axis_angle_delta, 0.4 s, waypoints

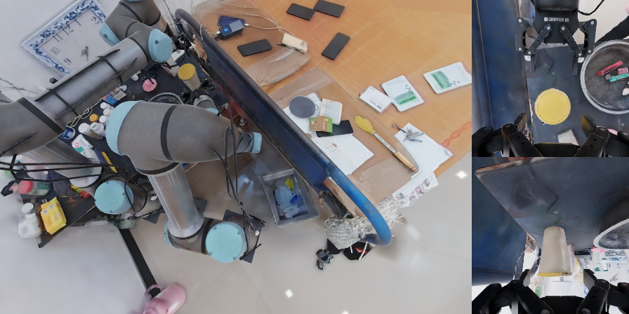R 540 146 122, 62 66 -42, -73 68 0, 87. L 592 205 192, 0 0 -100, -73 68 0, 88. Camera 137 -345 909, 18 25 -95, 32 -93 -19

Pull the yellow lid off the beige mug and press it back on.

right position: 0.0 0.0 0.0; gripper: 8.8
left position: 0.1 0.0 0.0; rotation: -0.25 -0.97 -0.04 0.2
